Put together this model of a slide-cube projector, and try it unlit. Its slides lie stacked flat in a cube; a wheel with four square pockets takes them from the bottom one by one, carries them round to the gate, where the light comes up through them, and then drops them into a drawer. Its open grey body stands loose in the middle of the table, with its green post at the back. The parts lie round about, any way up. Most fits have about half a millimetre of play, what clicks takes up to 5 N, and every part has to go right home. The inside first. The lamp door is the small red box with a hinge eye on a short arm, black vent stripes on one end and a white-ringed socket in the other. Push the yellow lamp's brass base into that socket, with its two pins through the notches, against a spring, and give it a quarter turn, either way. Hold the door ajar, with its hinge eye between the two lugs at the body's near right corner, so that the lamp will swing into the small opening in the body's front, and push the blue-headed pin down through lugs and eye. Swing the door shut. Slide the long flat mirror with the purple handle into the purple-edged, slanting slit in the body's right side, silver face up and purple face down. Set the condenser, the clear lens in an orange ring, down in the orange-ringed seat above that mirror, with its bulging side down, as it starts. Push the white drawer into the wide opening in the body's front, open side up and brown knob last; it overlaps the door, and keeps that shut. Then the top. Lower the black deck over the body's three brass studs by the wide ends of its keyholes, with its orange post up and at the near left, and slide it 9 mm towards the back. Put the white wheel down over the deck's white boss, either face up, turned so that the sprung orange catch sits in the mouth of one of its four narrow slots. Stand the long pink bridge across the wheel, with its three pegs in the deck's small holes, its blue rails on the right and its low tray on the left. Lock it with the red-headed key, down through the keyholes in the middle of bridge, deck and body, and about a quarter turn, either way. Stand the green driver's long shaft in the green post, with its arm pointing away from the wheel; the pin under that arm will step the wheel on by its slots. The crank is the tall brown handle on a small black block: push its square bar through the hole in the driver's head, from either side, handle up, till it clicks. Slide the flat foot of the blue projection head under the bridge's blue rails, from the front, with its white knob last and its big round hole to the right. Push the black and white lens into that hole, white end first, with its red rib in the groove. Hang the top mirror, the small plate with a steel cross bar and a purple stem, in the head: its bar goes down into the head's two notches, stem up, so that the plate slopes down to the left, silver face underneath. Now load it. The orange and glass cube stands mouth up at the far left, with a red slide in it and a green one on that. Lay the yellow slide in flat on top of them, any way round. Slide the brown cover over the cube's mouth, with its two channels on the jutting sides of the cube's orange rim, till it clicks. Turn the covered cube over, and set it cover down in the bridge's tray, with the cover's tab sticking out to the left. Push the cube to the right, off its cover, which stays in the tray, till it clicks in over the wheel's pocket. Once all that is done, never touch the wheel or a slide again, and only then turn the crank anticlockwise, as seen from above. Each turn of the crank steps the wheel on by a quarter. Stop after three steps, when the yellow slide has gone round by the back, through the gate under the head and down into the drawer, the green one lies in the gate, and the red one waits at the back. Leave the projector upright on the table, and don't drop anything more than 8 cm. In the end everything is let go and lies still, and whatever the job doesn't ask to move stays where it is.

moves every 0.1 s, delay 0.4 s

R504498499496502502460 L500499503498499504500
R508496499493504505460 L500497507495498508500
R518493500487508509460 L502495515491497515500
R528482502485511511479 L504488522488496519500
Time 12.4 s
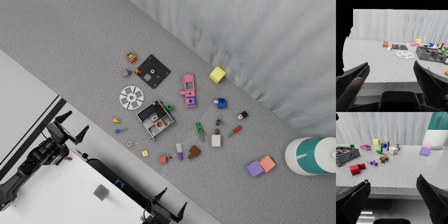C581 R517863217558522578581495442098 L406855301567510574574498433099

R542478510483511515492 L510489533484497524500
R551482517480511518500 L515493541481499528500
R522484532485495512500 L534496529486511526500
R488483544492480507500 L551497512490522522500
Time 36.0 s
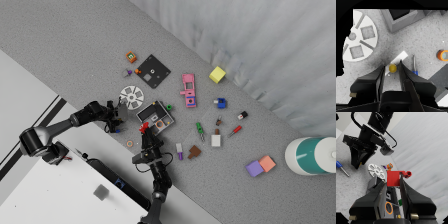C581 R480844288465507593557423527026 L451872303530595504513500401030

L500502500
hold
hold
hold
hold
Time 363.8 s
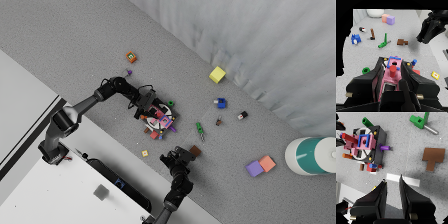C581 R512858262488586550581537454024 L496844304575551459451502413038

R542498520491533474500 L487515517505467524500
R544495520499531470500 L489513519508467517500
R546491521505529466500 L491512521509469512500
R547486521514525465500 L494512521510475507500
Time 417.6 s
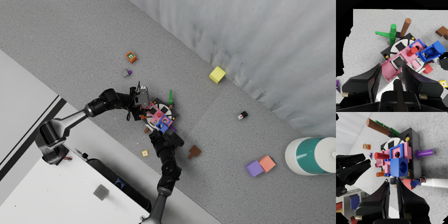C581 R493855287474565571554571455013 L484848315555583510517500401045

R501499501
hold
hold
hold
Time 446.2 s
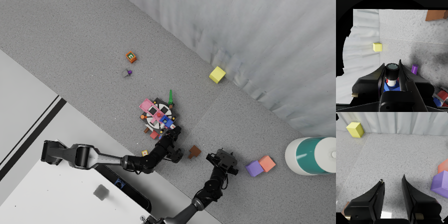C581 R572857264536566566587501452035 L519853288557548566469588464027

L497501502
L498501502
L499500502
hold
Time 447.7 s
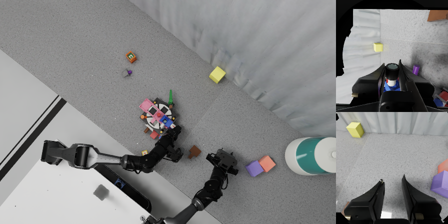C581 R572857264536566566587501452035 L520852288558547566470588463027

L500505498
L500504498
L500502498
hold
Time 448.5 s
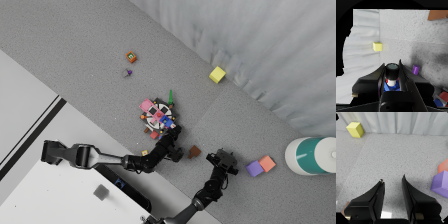C581 R572857264536566566587501452035 L519853289557548567469588463027

L500502497
L500502498
L500502499
hold
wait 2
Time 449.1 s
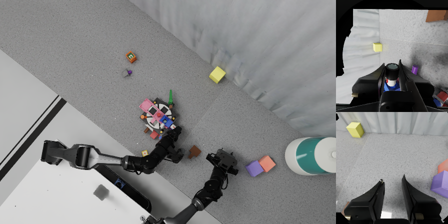C581 R572857264536566566587501452035 L520853287557548567469588464027

hold
L498500502
L498500502499500500490
L497499502
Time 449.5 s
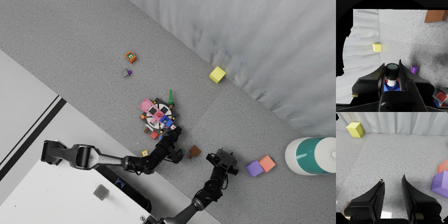C581 R572857264536566566587501452035 L520854287557548567469588463027

L497497502
L497498502
L498499502
L499498503
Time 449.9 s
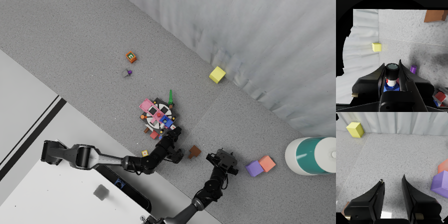C581 R572857264536566566587501452035 L519854287557548567469588463027

L501497504
L501495503
L500494502
L500494501
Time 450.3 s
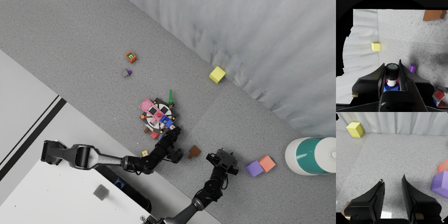C581 R572857264536566566587501452035 L518855287556549567469587462027

L500495501
L499496503
L498496504
L498497503
L499496503
L500496503
L500496503
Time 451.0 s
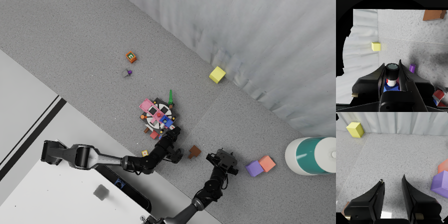C581 R572857264536566566587501452035 L518855287556549566469587462027

L500496503
L500497503
L500498503
L500499503
L499500502
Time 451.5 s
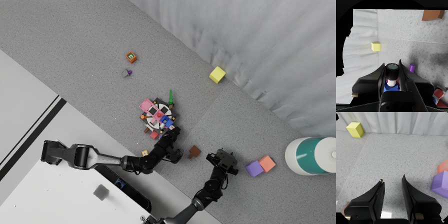C581 R572857264536566566587501452035 L518854287557549566469587462027

hold
hold
hold
L501500500
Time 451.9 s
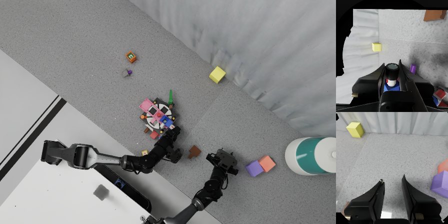C581 R572857264536566566587501452035 L518854287558549566469587462027

L502500499
L503500498
L504500497
L504501496
L504503495
L503503495
L503503495
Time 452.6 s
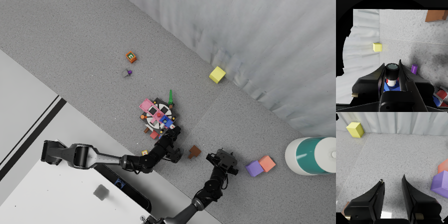C581 R572857264536566566587501452035 L519853288558548566470588462027

L503503494
L503503494
L502503496
L501502497
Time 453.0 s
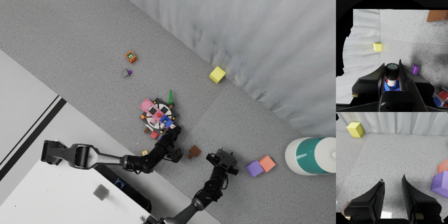C581 R572857264536566566587501452035 L519853288557548566470588463027

L500501498
L500500498
hold
hold
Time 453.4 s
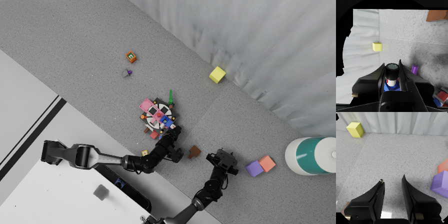C581 R572857264536566566587501452035 L519854288557549566469587462027

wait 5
L499500501
L498500501
L497499501
L497497500
L498497500
L499498500
L501499502
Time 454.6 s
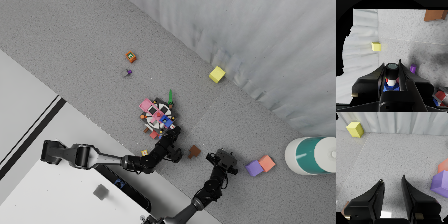C581 R572857264536566566587501452035 L519855287556549566469587462027

L502499503
L502497504
L502496504
L501496503
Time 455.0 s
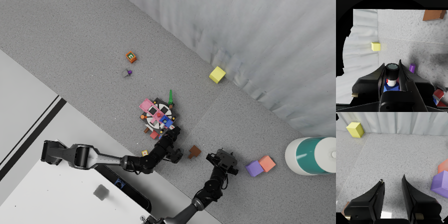C581 R572857264536566566587501452035 L518854287556549566469587462027

L501495502
L500496502
L500497503
L499497504
L498497505
L499497505
L499497504
L499497504
L499497504
L499497504
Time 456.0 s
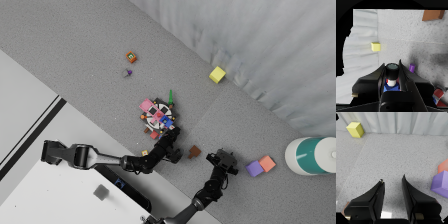C581 R572857264536566566587501452035 L518854287557549566469587462027

L500498503
L500499503
L500499503
L500499502
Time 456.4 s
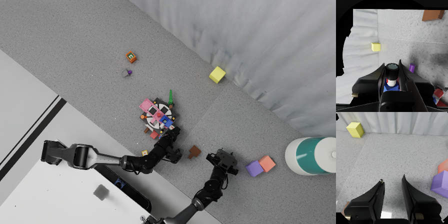C581 R572857264536566566587501452035 L518854287557549566469587462027

L500500502
L500500502
L500500502
L499500502
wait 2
L501500500
L502500499
L503500498
L504500497
L504502495
L504503494
L503504494
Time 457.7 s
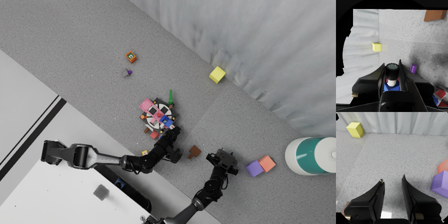C581 R572857264536566566587501452035 L518853288558548566470588462027

L503504493
L503504493
L503504493
L502504494
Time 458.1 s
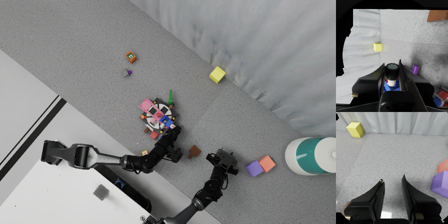C581 R572857264536566566587501452035 L519852288558548566470588463027

L501502496
L501501497
L501500497
L501500497
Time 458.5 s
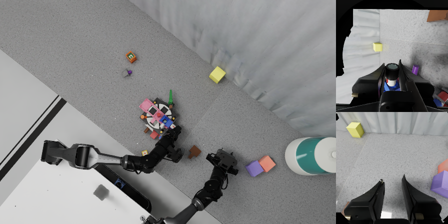C581 R572857264536566566587501452035 L519853288557548566470588463027

L500500498
hold
hold
hold
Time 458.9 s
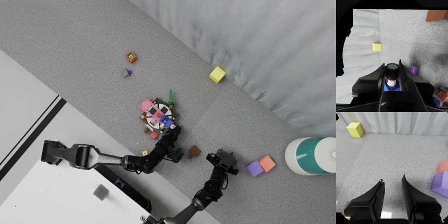C581 R572857264536566566587501452035 L519854288557549566469587462027

L499500501
L498500502
L498499502
L497498501
L497497501
L498498500
L499499501
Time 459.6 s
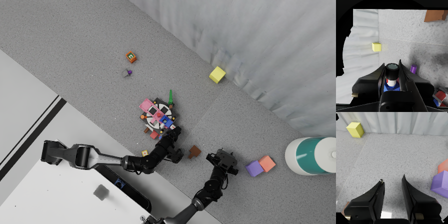C581 R572857264536566566587501452035 L519854287557549566469587462027

L501500502
L501499503
L502497504
L502496504
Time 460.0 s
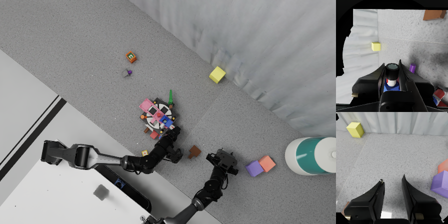C581 R572857264536566566587501452035 L518854287556549566469587462027

L502495504
L501494502
L500495501
L500496501
L499497502
L498497504
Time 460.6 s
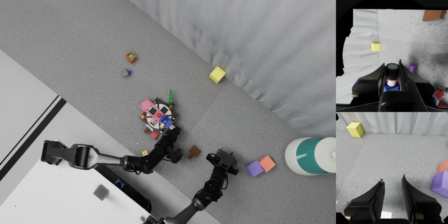C581 R572857264536566566587501452035 L518854287557549566469587462027

L497497505
L498497504
L499497504
L499497504
L499497504
L499497504
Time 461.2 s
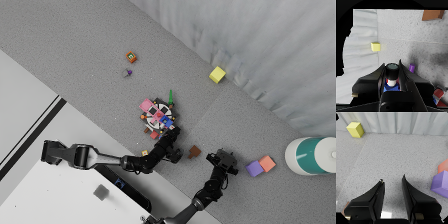C581 R572857264536566566587501452035 L518855287557549566468587462027

L499497503
L499498503
L499499503
L500499503
L500499503
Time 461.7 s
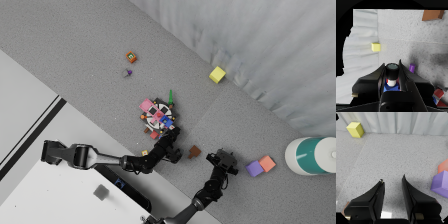C581 R572857264536566566587501452035 L518854287557549566469587462027

L499499502
L499499502
L500500502
L500500502
hold
L501499500
L503499499
L503499497
L504502495
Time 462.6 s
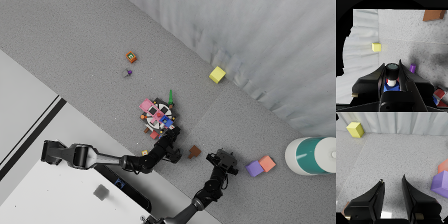C581 R572857264536566566587501452035 L518854287558549565469587462027

L504504493
L503504493
L502504493
L502505492
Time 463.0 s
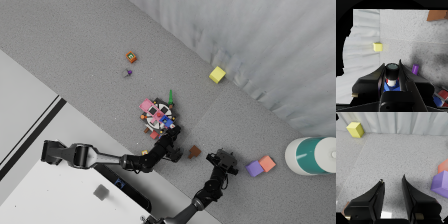C581 R572857264536566566587501452035 L519852288558548566470588463027

L502505492
L502506492
L501505493
L501503495
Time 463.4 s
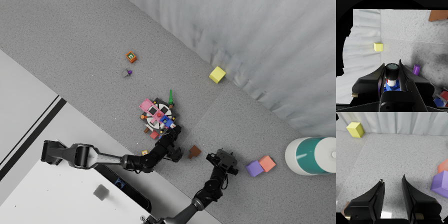C581 R572857264536566566587501452035 L519852288558547567470588463027

L501501496
L501500496
L501500497
hold
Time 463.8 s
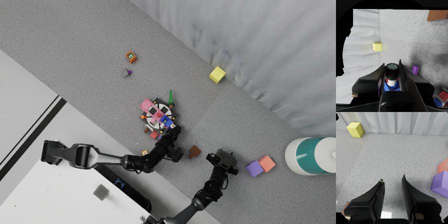C581 R572857264536566566587501452035 L519853288557548567470588462027

hold
hold
hold
L500500501500501501490
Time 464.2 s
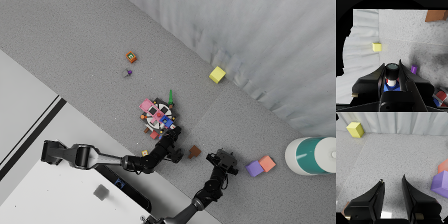C581 R572857264536566566587501452035 L519853287557549566469587462027

hold
hold
L500499502
L500499502
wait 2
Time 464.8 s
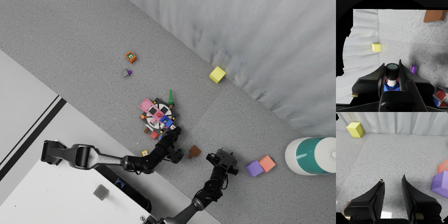C581 R572857264536566566587501452035 L519854287557549566468587463027

L501499501
L501499501
hold
L500498502
L500498502
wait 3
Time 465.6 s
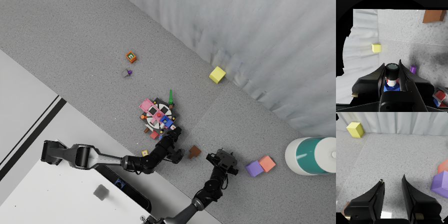C581 R572857264536566566587501452035 L519854287557549565468587463027

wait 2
L499498501
L498499502
L498499502
L497502502
L497504502
L497505503
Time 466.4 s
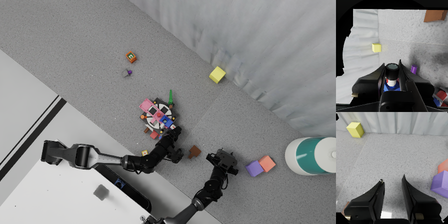C581 R572857264536566566587501452035 L519853287558549565468587463027

L497505503
L497505504
L497505505
L496505505
